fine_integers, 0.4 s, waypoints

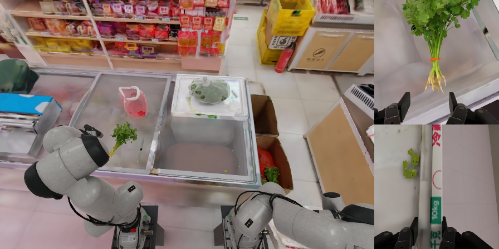R -167 -779 55, -70 -25 -67, -70 8 71, 37. L 385 550 169, 23 -13 -97, -50 -87 0, 61. Camera -151 -2 1255, 55 1 -83, 0 -100 -1
-16717,-77939,5458,16790,-16377,-4663,3664,38455,55009,16878,29479,-7912,3932,6146

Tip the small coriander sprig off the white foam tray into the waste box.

-15512,-78186,576,16785,-16377,-4577,0,38445,54992,16869,29470,-7909,3926,6156
